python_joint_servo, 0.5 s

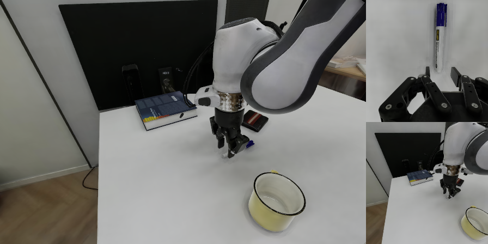R joints 24 70 4 -89 -17 156 -56, 540 295 36, -1 -7 -100, -99 -12 2, 46. Camera 239 541 410, 77 -27 -58, -36 -93 -4
arm.servo_j([0.426, 1.214, 0.074, -1.551, -0.291, 2.725, -0.972])
arm.gripper.move(0.046)

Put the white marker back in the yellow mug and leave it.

arm.servo_j([0.438, 1.266, 0.053, -1.506, -0.297, 2.732, -0.965])
